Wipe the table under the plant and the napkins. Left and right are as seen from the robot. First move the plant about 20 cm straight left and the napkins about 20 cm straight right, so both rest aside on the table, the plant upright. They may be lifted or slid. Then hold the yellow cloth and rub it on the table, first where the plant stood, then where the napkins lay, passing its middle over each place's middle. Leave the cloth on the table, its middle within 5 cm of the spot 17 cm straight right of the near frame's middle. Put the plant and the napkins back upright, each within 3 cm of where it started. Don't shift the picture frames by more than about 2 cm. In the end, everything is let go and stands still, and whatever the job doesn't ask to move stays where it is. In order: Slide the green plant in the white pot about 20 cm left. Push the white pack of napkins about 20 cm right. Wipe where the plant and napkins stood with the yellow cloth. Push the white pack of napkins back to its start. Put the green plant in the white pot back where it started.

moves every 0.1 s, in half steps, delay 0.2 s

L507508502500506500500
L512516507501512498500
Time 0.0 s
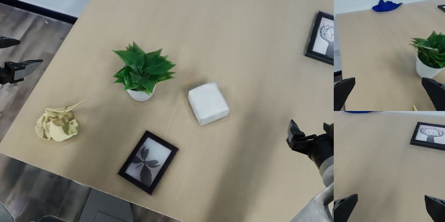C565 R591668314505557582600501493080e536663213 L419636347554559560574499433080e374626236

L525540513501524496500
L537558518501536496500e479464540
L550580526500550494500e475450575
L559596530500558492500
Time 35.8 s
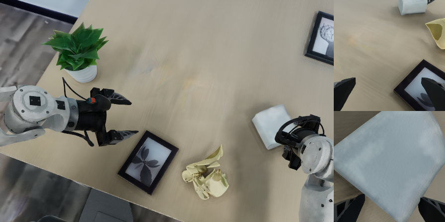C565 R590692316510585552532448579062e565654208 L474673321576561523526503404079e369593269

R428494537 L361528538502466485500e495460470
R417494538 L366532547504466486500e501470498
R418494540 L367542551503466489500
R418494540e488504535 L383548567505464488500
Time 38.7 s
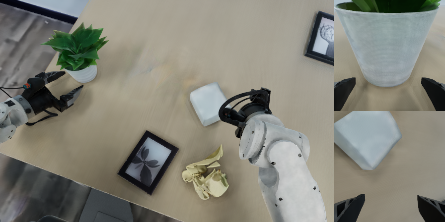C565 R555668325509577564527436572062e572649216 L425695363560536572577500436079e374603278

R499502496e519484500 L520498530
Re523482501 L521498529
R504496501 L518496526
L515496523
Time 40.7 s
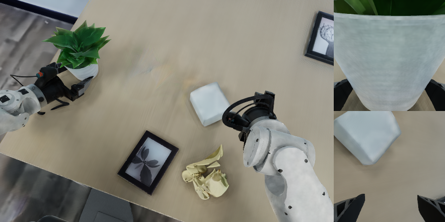C565 R557667323510576564526435572062e577646213 L432695371559536572577500436079e378607282

L581496471500534500490
L601498467500542500490
L612498463500548500490
L612498463500548500490
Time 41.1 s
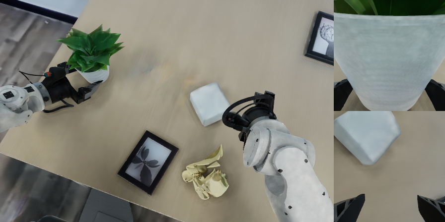C565 R557667323510576564526435572062e577646213 L444693366572536559563500423079e379607284

L608498465500546500490e533532525
L605498468500544500490e537536526
L578502476499532498490
L555508481500522500490
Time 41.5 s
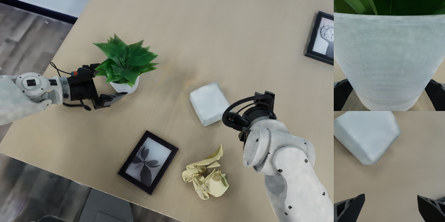C565 R557667323510576564526435572062e577646213 L468693358588536530532500405079e385611289

L525514492500512500490
L510518497
L498516501
L499508496
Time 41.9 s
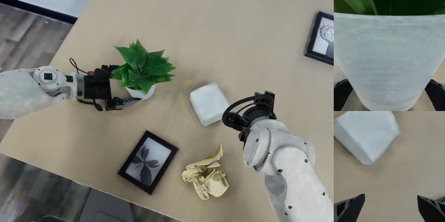C565 R557667323510576564526435572062e577646213 L477694355592535517518501402079e391615293

L499504498
L499504498
L499504498
L501502496
hold
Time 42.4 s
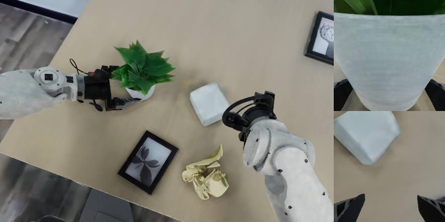C565 R557667323510576565526435572062e577646213 L477695355592535517518500402079e392616294

hold
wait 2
L500506500
L500510500
L500506500500500500514
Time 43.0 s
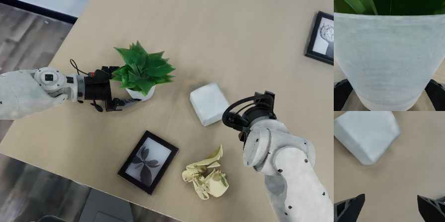C565 R557667323510576565526435572062e577646213 L477696355592535517518500402079e392616294

hold
hold
hold
hold
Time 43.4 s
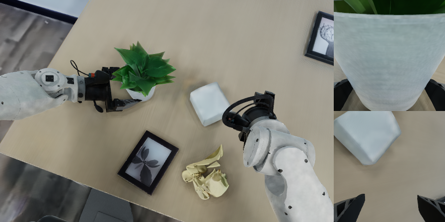C565 R557667323510576565526435572062e577646213 L477696355592535517518500402079e392617293

L489498497
L478496496
L454492493
L440488487
L427472487
L424454484
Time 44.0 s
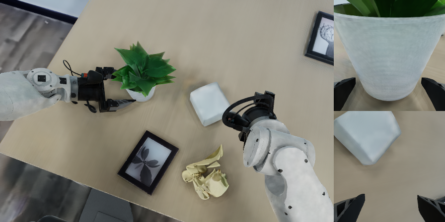C565 R557667323510576565526435572062e577646213 L471695354592535517518500402079e389615291

L428444489
L435444493
L455460495
L470474499
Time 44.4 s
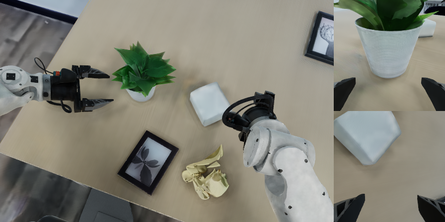C565 R557667323510576565526435572062e577646213 L455686350592536517518500402079e380608285

L491486499
L499494502
L502498501
hold
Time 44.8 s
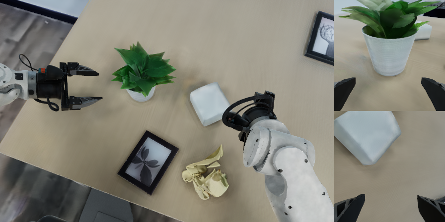C565 R557667323510576565526435572062e577646213 L450682349592536517518500402079e377604282

hold
hold
hold
hold
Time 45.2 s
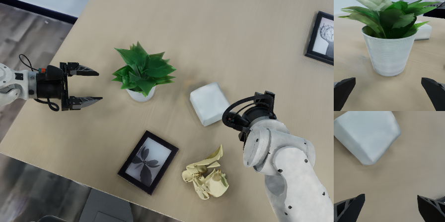C565 R557667323510576565526435572062e577646213 L450682349592536517518500402079e377604282

hold
hold
hold
hold
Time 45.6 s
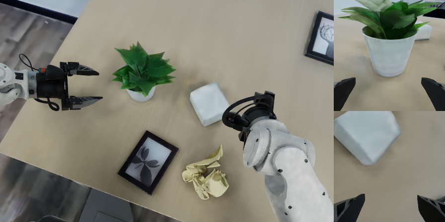C565 R557667323510576565526435572062e577646213 L450682349592536517518500402079e377604282

hold
hold
hold
hold
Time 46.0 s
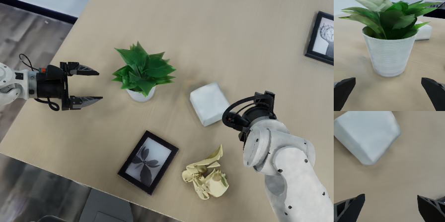C565 R557667323510576565526435572062e577646213 L450682349592536517518500402079e377604282

done
